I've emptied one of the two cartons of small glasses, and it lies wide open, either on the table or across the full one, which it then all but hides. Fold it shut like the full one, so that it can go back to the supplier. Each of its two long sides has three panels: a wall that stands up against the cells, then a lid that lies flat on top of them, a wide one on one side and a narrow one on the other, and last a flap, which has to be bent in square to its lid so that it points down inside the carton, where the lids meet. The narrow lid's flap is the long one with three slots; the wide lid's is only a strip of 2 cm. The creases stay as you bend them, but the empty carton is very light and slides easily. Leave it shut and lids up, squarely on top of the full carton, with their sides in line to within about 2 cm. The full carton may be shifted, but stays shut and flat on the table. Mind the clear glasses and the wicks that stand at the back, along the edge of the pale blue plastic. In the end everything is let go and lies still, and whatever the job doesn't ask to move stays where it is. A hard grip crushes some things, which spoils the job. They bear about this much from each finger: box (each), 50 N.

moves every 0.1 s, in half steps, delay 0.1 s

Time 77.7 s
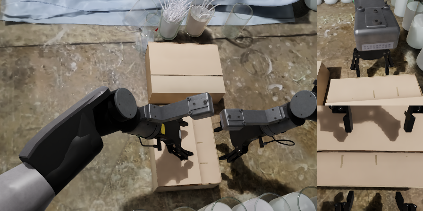C563 R577700321455589495490501599070e661609274 L552688319571570509510503401070e455630250

R499500502496500495500 L461504495505498514500
R500500503496498495500 L465504496506498512500
R500500503 L464502498506498512500
R500502503498500496500 L461502495505498514500
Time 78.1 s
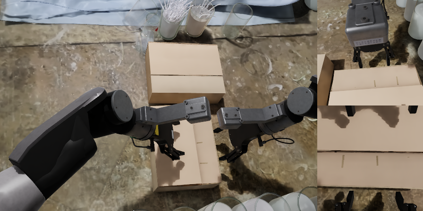C563 R577700321458590492489504599070e659609276 L547688319566574513510508401070e451628248

R502502501496500495500 L461502495505498514500
R502500501496500495500 L462502497506498512500
R500500503496500495500 L462502497506498512500
R500502503496500495500 L464502498504498511500
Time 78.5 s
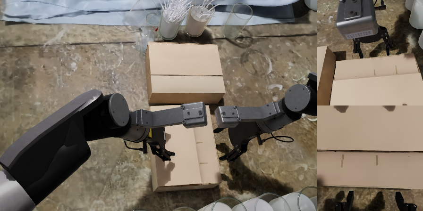C563 R577700321460591490489506599070e658609277 L541687318560578516510513401070e448625245

R500502503496500495500 L464506498508498513500
R502500501495500494500 L461510495508496516500e487500480
R500500503495500494500 L463512492508496516500e487500480
R499500504495500494500 L466510492509496514500
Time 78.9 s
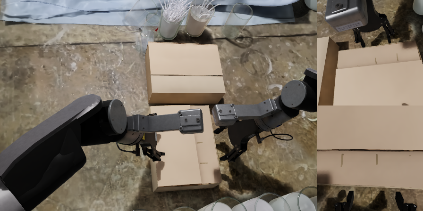C563 R578701321464592487489510599070e656608279 L535687318552582522510520402070e446624243

R500502503494500491500 L469518494512496517500
R499502502494500491500 L475528493511496518500
R496500502493498492500 L479534492510496517500
R499500502496498495500 L483524492507498510500
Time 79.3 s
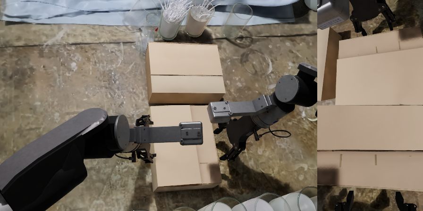C563 R578701321469593482490515598070e653608281 L530690318542585531510530405070e444623241

R499500504498500496500 L489524492506498509500
R499502502495500496500 L488526496509496512500
R496500502495500496500 L493528492507496510500
R496500502496500495500 L494526491506498509500
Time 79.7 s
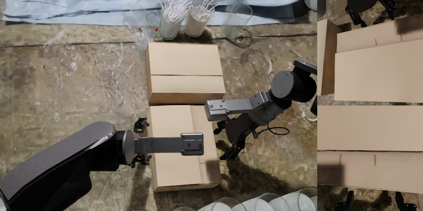C563 R577701321471594479490518598070e650608283 L528694318536585538510537408070e445625240

R499500502496500495500 L495524494506498509500
R499500502 L495522494504498508500
R499500502498500496500 L498520493504498505500
Re486488512 L496518495504496505500
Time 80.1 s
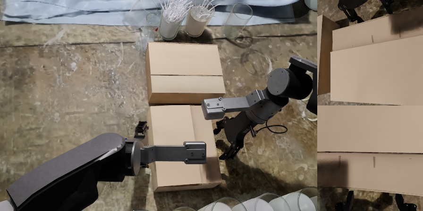C563 R577702321473594477490521597070e648608285 L528697318531585542509542409070e446626240

R496500502497500498500e486486512 L496518495504498505500
L498516493504498505500
L496516495501498506500
R498500499497500498500 L496516495501498506500
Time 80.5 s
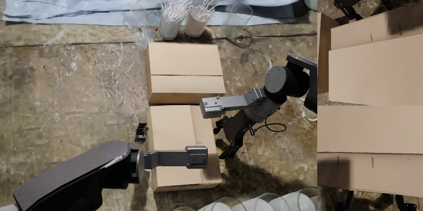C563 R577702322475594476490522597070e646607286 L529699318528585545509545411070e447628240

L494514498
L494514495502498504500
R498502499 L494514498
R498502499497500498500e488488509 L495514496502498504500
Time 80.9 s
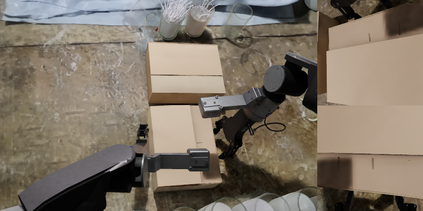C563 R577702321475594475490523597070e645606287 L529700318526584547509546412070e447629240

Re487486510 L494512498
R502500504 L495514494501498506500
L494514495
R498500499498500499500 L495514496502500504500
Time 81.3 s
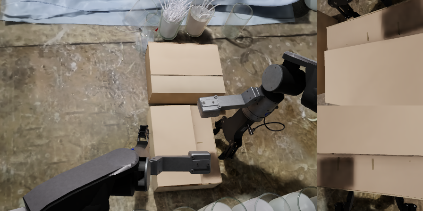C563 R577702321476594474490524597070e644605287 L529701317524584549509548413070e448630240

L494514498
R498500499497498498500 L494514495502498504500
Re488488509 L492512497e503512492
L494510495
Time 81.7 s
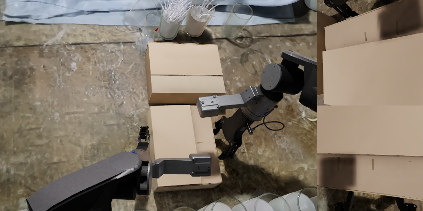C563 R576702321477594473490525596070e643605288 L529703318522583551508550414070e449631240

L495506496
L493504500
L493504500
L493504500
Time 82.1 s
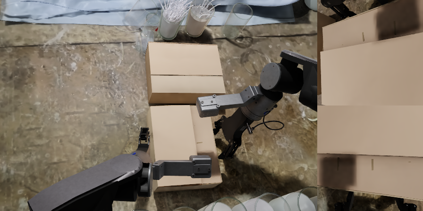C563 R577702321478594473490525596070e642604289 L529703317522583551508550414070e449632240

L496502499
L496502499
hold
hold
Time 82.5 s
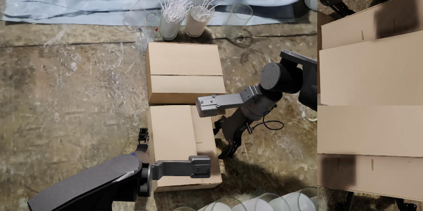C563 R577702321478594473490525596070e642603289 L529704317522583551508550414070e449632239

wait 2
R493500500 L507500500
R486500499 L514500501
R484500498 L519500502
R486502499 L517500500
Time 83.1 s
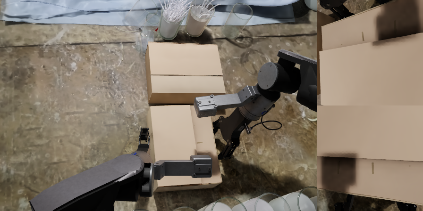C563 R575702321478594473490526596070e642603289 L530704317521584551509550414070e450633240

R492498494500508500500 L511498506500508500500
R492496487502516501500 L511494508498516499500
R494496475500524503500 L512494514500526497500
R493496470499528504500 L512494517501534498500
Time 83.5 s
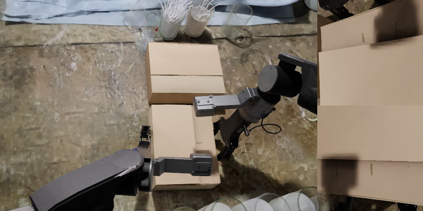C563 R575702320477594475499525597071e644604288 L530704319524584549503550413070e450631242

R492496474499522504500 L512496511500526500500
R491496476500522503500 L514496511500526500500
R491496473500528503500 L518496513501532498500
R493496477500522503500 L516496509500526497500
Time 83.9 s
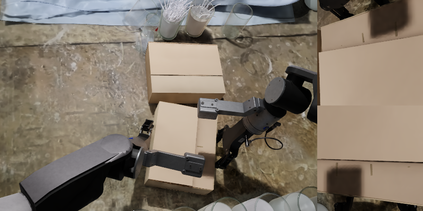C563 R575702315473594480517525595071e650606283 L531704323533584544486550415070e448627244

R490496477500524503500 L516498512498528499500
R488496476500532503500 L520498520500536500500
R487496475502536504500 L524498521500540500500
R487496475502536504500e527514471 L526498519498538499500e525500529
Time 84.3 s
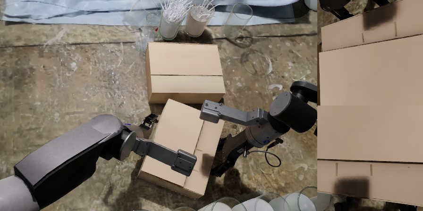C563 R574702310469594486537525589071e656610278 L532703327541584536468550420070e450624248

R491496486502522501500e515498486 L520500510498524499500e518506519
R493496492503520500500 L523498513500524497500
R488496489502530501500 L526500515500532497500
R490496493503522502500 L523498510500524500500
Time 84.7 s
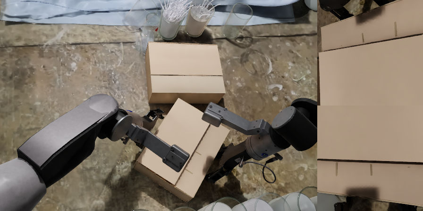C563 R572702306467594492554526580071e660612274 L535703331548584526453550428070e453624253

R489498494503518502500 L522500511500522500500
R485496496502526501500 L524498515498528499500
R486496499502524501500e504496498 L524500515498526499500
R486496502504524501500e502494501 L524500515500526500500
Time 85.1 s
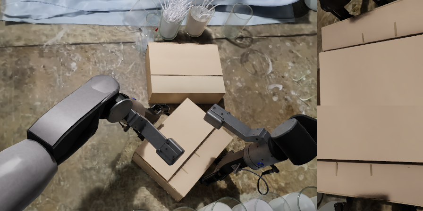C563 R570702303465594498567526570071e661614271 L537703334551584518441550437070e459623259

R488496503504526501500 L528498516500530500500
R488494503504524501500 L526498515500526500500
R489496504503526500500 L526500515498526499500
R484496505502528501500 L525500517498528499500
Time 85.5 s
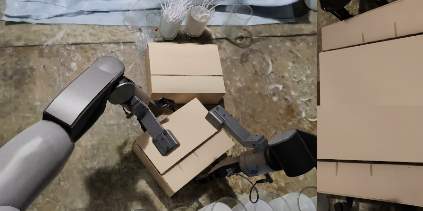C563 R567702302466594505578526557071e661615271 L541703338554584508431550448070e468622266

R483496510504524501500 L524502515500526500500
R486498509504520501500 L522504511500522500500
R486498509502520501500 L521506508499522502500
R497496498502512501500 L511502516499514502500
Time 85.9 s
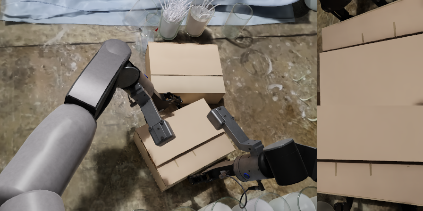C563 R564703302467594510586526544071e660617271 L544703342555584499423550460070e482621272

R506494489 L502500521
R510496490 L495500516
R506488492 L497486510
R506478499501498498500 L500474503
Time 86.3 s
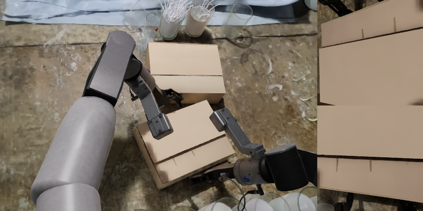C563 R565701301467593512588526541071e661617271 L544704344554584496421549463070e493620275

R504468501 L499466504
R503466502 L500466503501498498500
R503466502503498500500 L502468504
R503466502 L500468503
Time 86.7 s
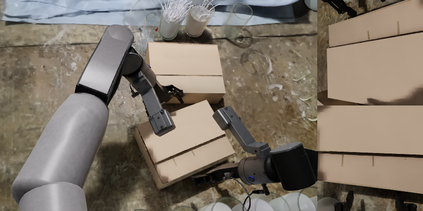C563 R565696300467594512587525542071e662615270 L544698344554584496422549462070e487618275

R503466502503496500500 L502466504
R502472504 L502470504
R507478508504494498500 L497472500502494501500
R511484508505490496500 L494470498500490500500
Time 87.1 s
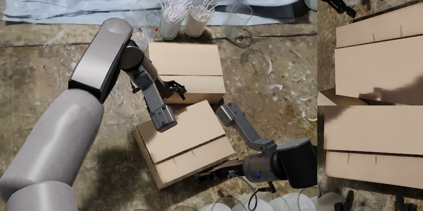C563 R566691300467594512586524545071e663612270 L544693345554584497422549461070e483616274

R510484510505488496500 L492466494500490500500
R510484510504486498500 L492466497500490500500
R510484513507488498500 L494466495500490500500
R510488513507492498500 L495474496500492500500
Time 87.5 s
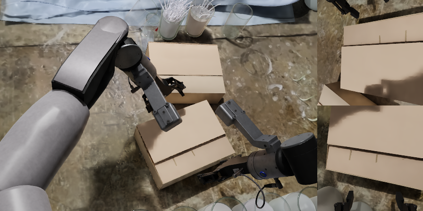C563 R567688301468594512582521553071e664611270 L542688344554584501425548455070e474614272

R513494512507484498500 L492480491500486500500
R519498514509474494500 L484482488499476502500
R520500517509480494500 L485486486499480502500
R520500517508480496500 L486492482497480500500e460510470
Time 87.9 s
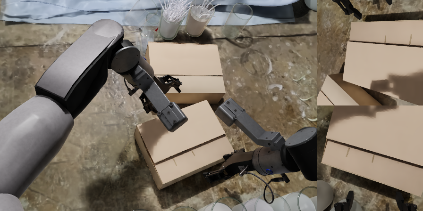C563 R570688303469594512574516565071e665609269 L539684343552585508431547445070e466613268

R523500520511472496500 L484496478497472500500e457514465
R520500517508480496500 L489498482498480499500
R518500516508482496500 L490498480498482499500
R520500523511474496500 L487498480497472500500
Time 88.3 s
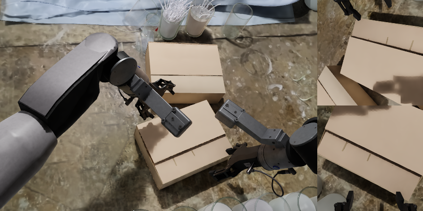C563 R573688306469594513562510578071e666608268 L535683340550585515441546434070e458615262

R520500517507482498500 L490500480498480499500
R518500519508482499500e506474499 L494500478498482499500
R519500522511474498500e506468499 L487500478496474499500
R519498522510480497500 L493500480497480498500
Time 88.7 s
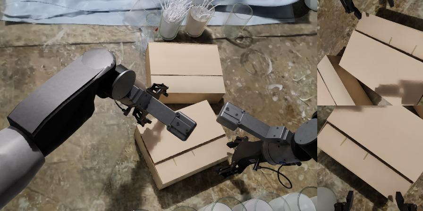C563 R575688309468594514548504588071e667605267 L532684336546586522454544423070e453615257

R516496522510482497500 L493500480498480499500
R516498522511474498500 L491500476497474500500
R516498519508480499500 L494500478497480500500
R516498522508482499500 L495500476497480498500
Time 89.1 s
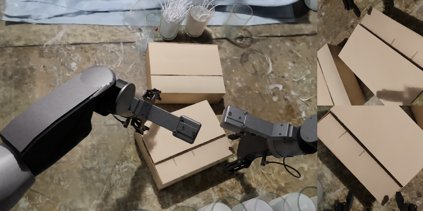C563 R578688313466593515532497595071e668602267 L530684333542587528467543416070e449616252

R515498526512474501500 L492500474497474498500
R515498524509480502500 L495502476498480499500
R515498524507482500500 L499500474498482499500e491518478
R511496526509476502500 L496500472497476498500e493520477
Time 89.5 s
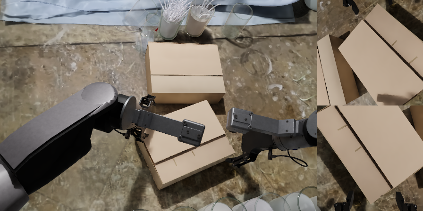C563 R580687317463592515517491598071e669600266 L528684329537587533482542411070e446617248

R512498524509480502500 L499502474497480498500
R511498526509480502500 L499502474497480498500
R511498526509476502500 L498500473498474499500
R509498524509480502500 L499502472498478499500
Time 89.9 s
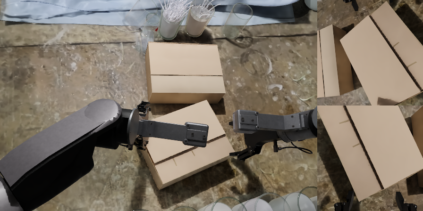C563 R581687322459590513500485599071e669598266 L526684324532587538498540408070e445620245

R506500522508482503500 L503502472497482498500
R504500521508482503500 L501502476497482498500
R506502522506482502500 L503502477498482499500
R504502518504486501500 L503504480498486499500
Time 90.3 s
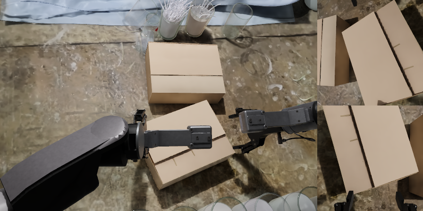C563 R582686326454588512486480597071e668598267 L525685319526588541512539409070e445623242

R504502518504488501500 L506504482498488496500
R501502516506486502500 L506502482500488497500
R502504514505488504500 L506502482498490499500
R502504511503490502500 L508504483498492499500
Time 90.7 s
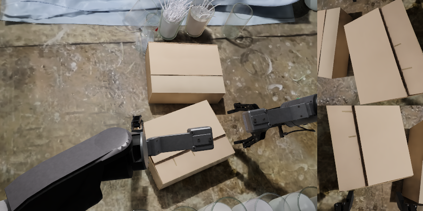C563 R582686329452587511477476594071e667598269 L525686316523588542521538410070e446626240

R504506511502490501500 L507502488498490499500
R501506508502492501500 L508502486498492499500
R502508507503494500500 L507500490500494497500
R502506504502494501500 L507502490500494497500
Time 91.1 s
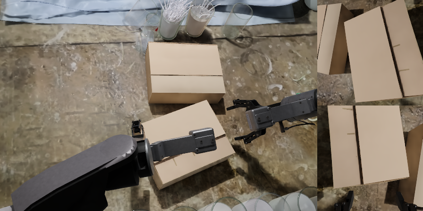C563 R583687332450586509471473592071e666598270 L525686314520588543527537411070e447629239

R501506506502494501500 L506502489
R501506506500494500500 L507500490498496499500
R500506503500494500500 L503500492498494499500
R502506504502496501500 L506500492500494497500
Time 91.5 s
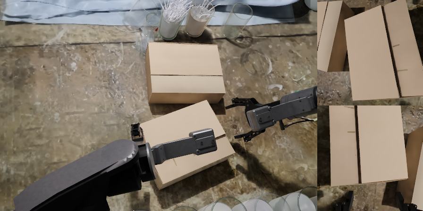C563 R582687333449585508467472590071e665599271 L525687313519588544531537412070e447631238

R502506504502496501500 L507502490
R502506504502494501500 L504500491500496500500
R501504506502494501500 L500500493499494502500e484440538
R502506504500494500500 L498498496500494503500e489446537
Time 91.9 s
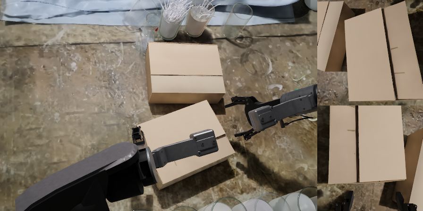C563 R582687334447585507464470588071e664599272 L526687310520588543535535413070e447629239

R500506503500494500500 L494496501504496505500
R499506504503496500500 L499500494500496503500
R502506504503496500500 L502502491500496500500
R500504503 L502498497
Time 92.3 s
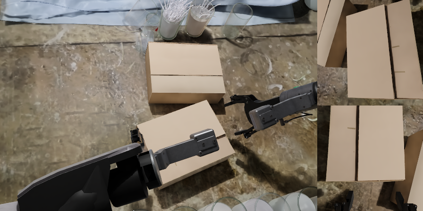C563 R582687335447584506461469587071e663599273 L525687310516588544539536415070e445623243

R502504501 L504500495e500490507
R501504498 Le500490507
R501504498
R500504497
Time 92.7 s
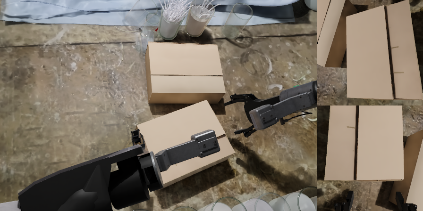C563 R582688336447584506460469586071e663599274 L526687309516588545539536415070e445622244

hold
hold
hold
hold
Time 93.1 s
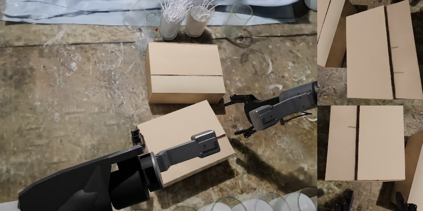C563 R583688335447584506460469586071e663600274 L526687309516588545539536415070e445622244

hold
R498510499499498502500 L498512499500498500500
R498522499 L498524496
R498528499 L496534492
R500528497 L496532492e501494506
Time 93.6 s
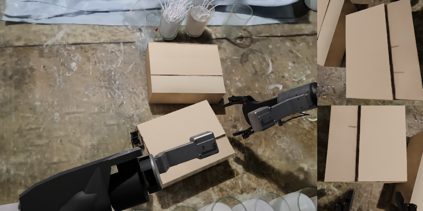C563 R582691335446584505460469586071e662601274 L526690309516588545540536416070e445622243

R498526496499498502500 L496532495497498500500e502490511
R500528497 L496530499
R498530499 L497530500
R500528497 L498528499
